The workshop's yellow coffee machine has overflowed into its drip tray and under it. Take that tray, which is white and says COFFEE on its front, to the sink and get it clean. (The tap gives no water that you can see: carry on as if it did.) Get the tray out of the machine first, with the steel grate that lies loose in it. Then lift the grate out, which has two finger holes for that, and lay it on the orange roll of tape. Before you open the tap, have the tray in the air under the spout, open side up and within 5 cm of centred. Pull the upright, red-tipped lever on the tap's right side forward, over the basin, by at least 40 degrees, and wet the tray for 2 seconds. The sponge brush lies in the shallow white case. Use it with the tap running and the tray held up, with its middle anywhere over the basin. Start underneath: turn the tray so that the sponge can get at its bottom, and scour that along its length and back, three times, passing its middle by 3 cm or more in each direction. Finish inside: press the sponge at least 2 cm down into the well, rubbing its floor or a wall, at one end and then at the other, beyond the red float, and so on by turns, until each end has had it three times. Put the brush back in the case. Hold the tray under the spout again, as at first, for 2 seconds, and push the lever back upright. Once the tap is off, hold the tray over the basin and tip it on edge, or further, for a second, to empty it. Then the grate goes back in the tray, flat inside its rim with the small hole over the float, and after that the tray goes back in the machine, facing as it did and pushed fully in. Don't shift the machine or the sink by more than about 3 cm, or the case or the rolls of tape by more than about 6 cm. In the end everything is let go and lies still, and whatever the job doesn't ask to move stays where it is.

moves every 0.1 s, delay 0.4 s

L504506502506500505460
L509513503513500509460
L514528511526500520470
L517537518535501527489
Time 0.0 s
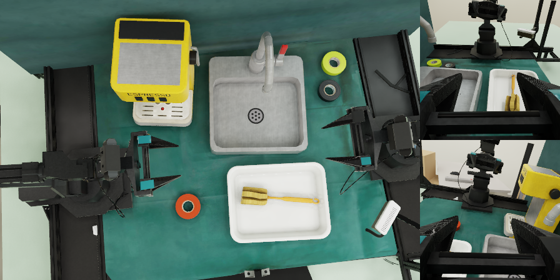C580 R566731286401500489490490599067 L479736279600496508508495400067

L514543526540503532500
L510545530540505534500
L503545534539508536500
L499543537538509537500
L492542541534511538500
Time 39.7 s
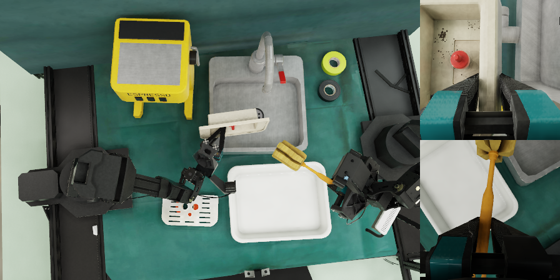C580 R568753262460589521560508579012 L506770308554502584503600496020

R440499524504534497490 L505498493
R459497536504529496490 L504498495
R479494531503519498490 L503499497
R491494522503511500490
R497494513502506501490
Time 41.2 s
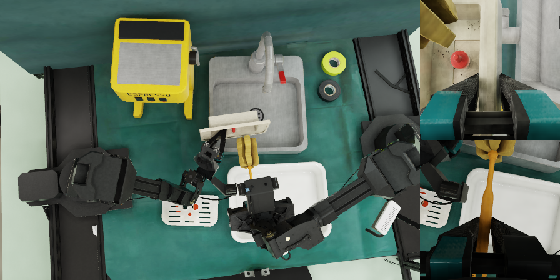C580 R523754256494589545599500515011 L507770306554501584503600497020

R501497500
hold
hold
hold
hold
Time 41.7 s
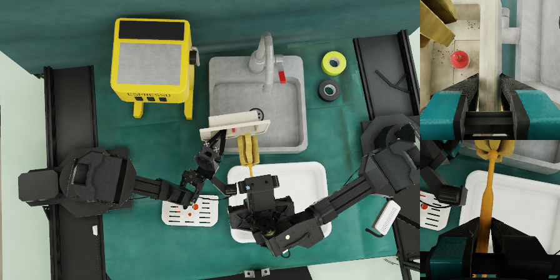C580 R523754257494589545599500514011 L507770306554501584503600497020

R494501507500503499490
R490502513500506499490
R489505523500508499490
R491511530501507497490
R501512529501504497490
R511511527501502497490
R518504518
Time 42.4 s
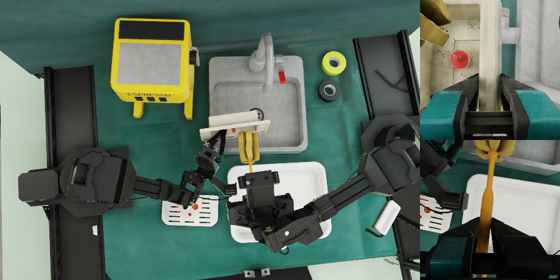C580 R522752260495589545599501510011 L507770306554501584503600497020

R522500509499500501490
R512500498
R502500489499500501490
R499498474499497500490
R499496460500493499490
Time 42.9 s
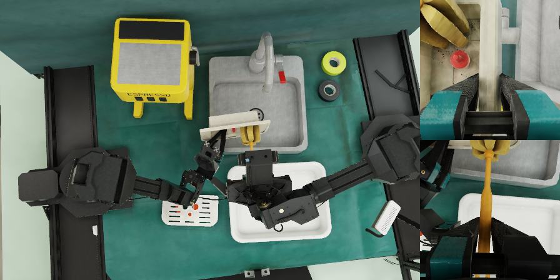C580 R524755272499589546600498505011 L507770306554502584503600497020

R500500460500483498490
R500503468501475498490
R499506492500472499490
R500503513498473500490
R494503523498481502490
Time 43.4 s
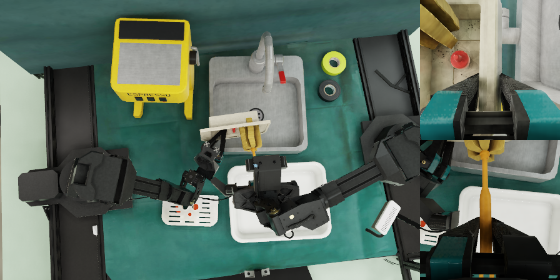C580 R526751266495589545600501510011 L507770306554502584503600497020

R487505528498489502490
R480507526499495501490
R475507522
R476505512
R477507503
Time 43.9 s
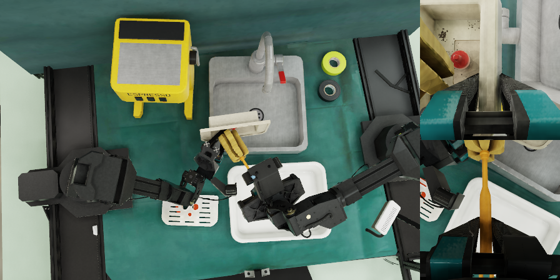C580 R526751264480590539590501543011 L507770306554502584503600496020

R486507496
R494506494500500499490
R504505478500503499490
R512504462500506500490
R514507452501516499490
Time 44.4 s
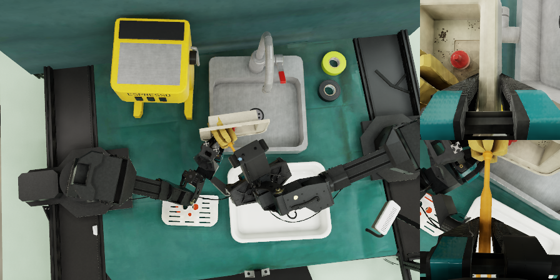C580 R518751272477590538589504546011 L506770306554502584503600496020

R512511450502524497490
R507513474503524495490
R504513496503521494490
R499512518502515495490
R496513532501510495490
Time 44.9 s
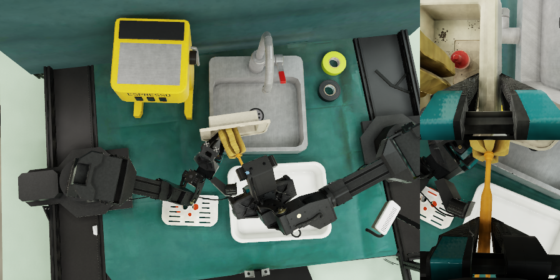C580 R521750262482590540595505531011 L507770306554501584503600497020

R500512535501505496490
R508510533500502497490
R511503519
R511501506499499501490
R508502501
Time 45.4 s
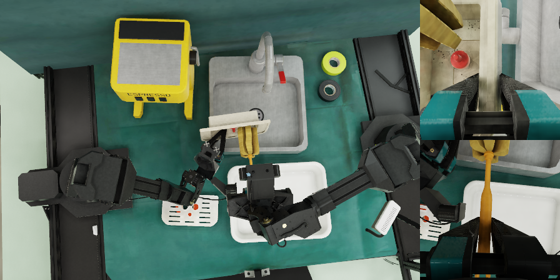C580 R523753265498589546600499505011 L507770306554501584503600497020

R504503499
R502503499
R502503499
R502502499
R502502499
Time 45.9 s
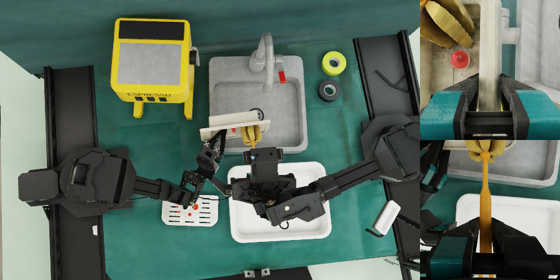C580 R526754272498589545600500505011 L507770306554502584503600496020

R501502498
R501501498
R501501498
R501501498
hold
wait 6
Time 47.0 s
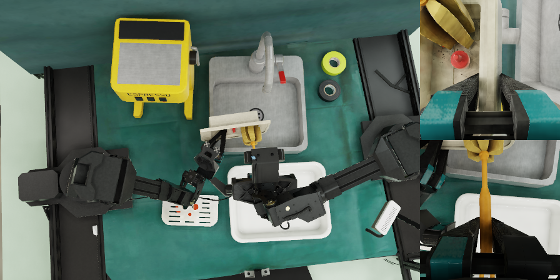C580 R526754272498589545600499505011 L507770306555502584503600497020

R500499498502499500490
R501496496503498501490
R501493480503495501490
R499492467502492500490
R498494467501483500490
R497496475501474500490
R497497499500472500490
R499494518498472501490
R492493529498480503490
R484496533498489504490
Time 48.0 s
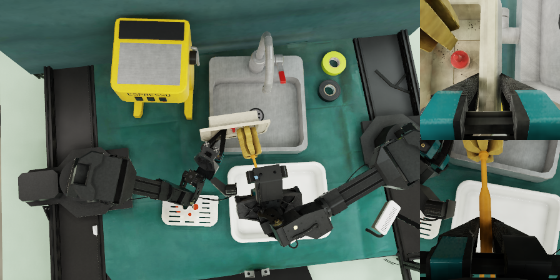C580 R527752263495588547599499513011 L507770306554502584503600496020

R476500530499495503490
R472498527499497503490
R473497517499498502490
R474500508
R485500500
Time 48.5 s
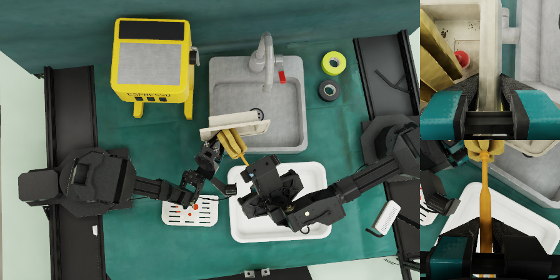C580 R525753268480589541589499546011 L507770306554502584503600496020

R493499497501499501490
R504497482501502502490
R512496467500505502490
R513499456501514501490
R511503455502523500490
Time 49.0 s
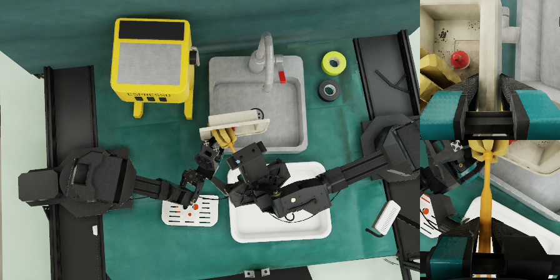C580 R518752272478589540589501546011 L507770306554502584503600496020

R506506478503524498490
R502505500503521497490
R496503524502514498490
R492503538501509498490
R497503541501504499490
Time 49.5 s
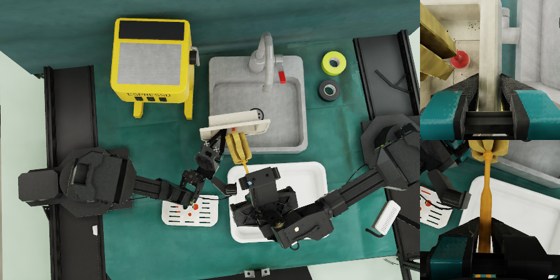C580 R523752260485589543596502527011 L507770306554501584503600497020

R506501538
R511494524
R512492514499498503490
R505492504499499503490
R499492495
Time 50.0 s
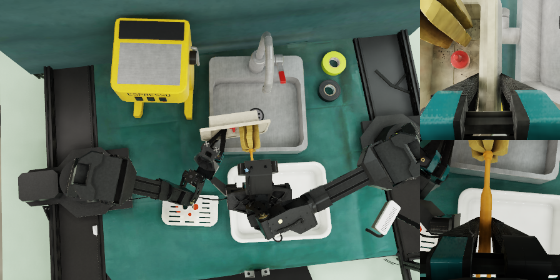C580 R524756269500588548600497505011 L507770306554501584503600497020

R498491480499497502490
R499490466500493501490
R499494466501483500490
R498496474501474500490
R495497498499472500490
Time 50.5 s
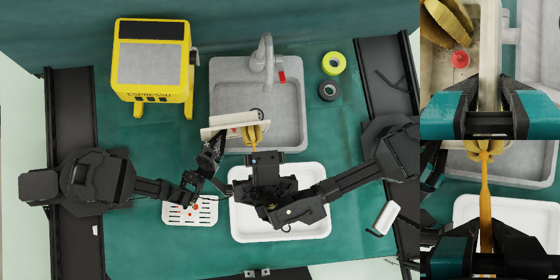C580 R527755272498588548600498506011 L507770306555501584503600497020

R496495517498473501490
R491494528498481503490
R485497533498488504490
R478499530499494503490
R475498526499497503490
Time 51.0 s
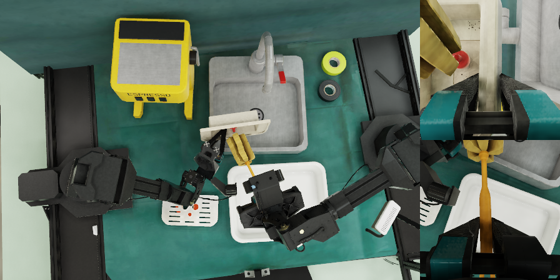C580 R527753261486588545594497535011 L507770306554502584503600497020

R478497516
R479498508
R485501502
R490501503
R493500502
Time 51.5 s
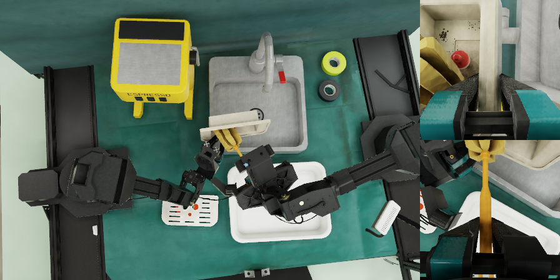C580 R522752272478589540589501546011 L507770306554502584503600496020

R493499502
R493501503
R493500502
R494500503
R496499503
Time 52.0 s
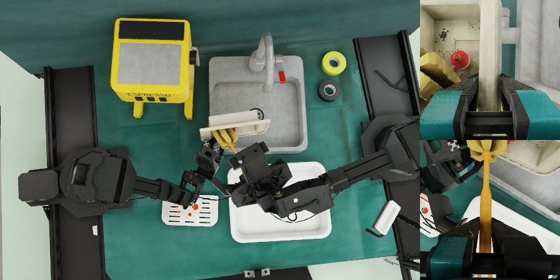C580 R519752272478589540589501546011 L507770306554501584503600496020

R497499503
R498500503
R499500503
R499500502
R499500503
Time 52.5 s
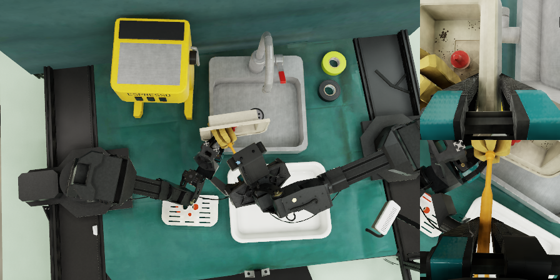C580 R518753272477589539588502548011 L507770306554501584503600496020

R499499503
hold
R500500502
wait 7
R503498495499501500490
R506496490498501500490
R516494477497501500490
R525492464496500500490
R545489465497495500490
R562487467498488500490 L498500504
R576489481498482501490 L498499506499498499490
R582495494498477501490 L499498507497498498490
R577511498497471498490 L511498507484503495490
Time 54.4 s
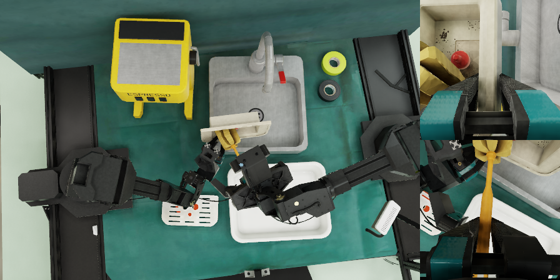C580 R521752270477589540589502546011 L507770305556501583502600497019

R570527496497467495490 L523496508472508491490
R553549484496458490490 L537494500461514487490
R539562474495450487490 L545494492455519486490
R526569469494447489490 L552496483453522484490
R519568471492448493490 L556497479453522482490
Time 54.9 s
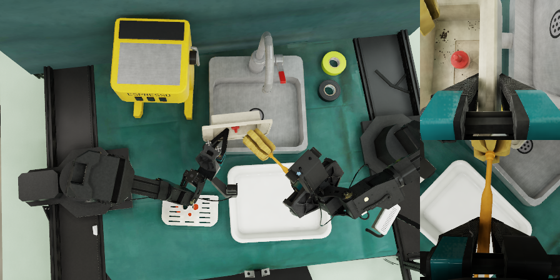C580 R550750268466589530570503571011 L510771306558510581503599486019

R508561479492454501490 L544503485454516489490
R500557484493458507490 L531509491456512498490
R492552491496469510490 L509521509460501510490
R487548498497480512490 L495525519468497516490
R494532497498491506490 L491518519477493514490
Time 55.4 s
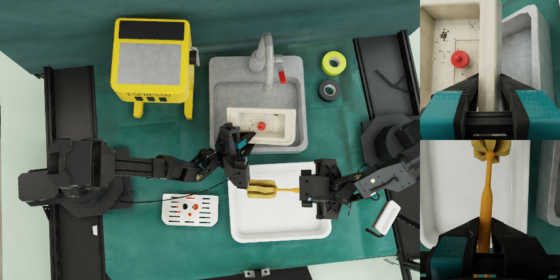C580 R562774260464593498497501600011 L530774301582540541509562422019

R500530497498499502490 L484515521484489515490
R503533493498501500490 L477518523489489518490
R505534493 L481513520496493514490
R506531494499502498490 L490504517500497507490
R507522494499502499490 L500497508
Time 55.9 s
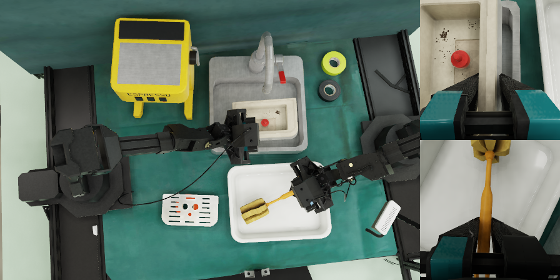C580 R557791260454586480457497590011 L531785304575565514508512401019

R507516493 L504496503
R509512492 L504496502
R510510492498501497490 L504496502
R511509492498501497490 L503497502
R511509492499501497490 L502498501
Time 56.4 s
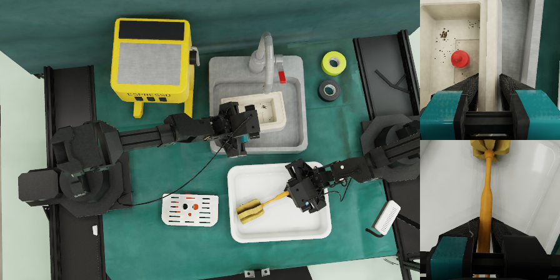C580 R555800260451585480458496590011 L524790309563576514515507401019

R511508492499501496490
R511508492499500496490
R511508494500499497490
R507505496
R503502499
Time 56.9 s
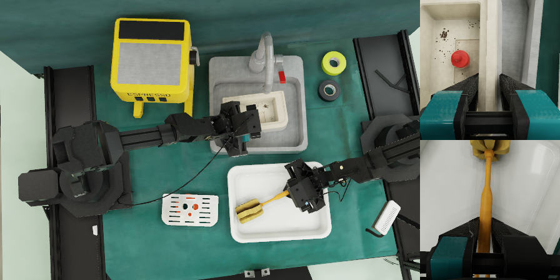C580 R554801260449584481458495591011 L526789309564576515514507401019

R501501499
hold
hold
hold
hold
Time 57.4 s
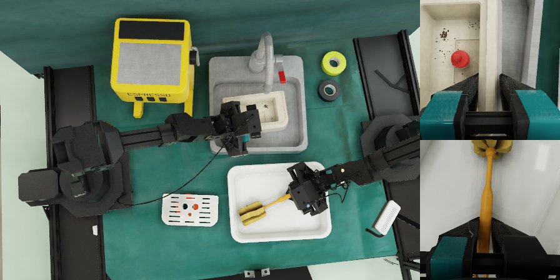C580 R557803258452585480458498591011 L526789309564576515514507401019

R500500500500500500524
R500500500500500500524
R499496500499501500518
R498492500499501501500
R498474501498500503500
R498456502498500506500
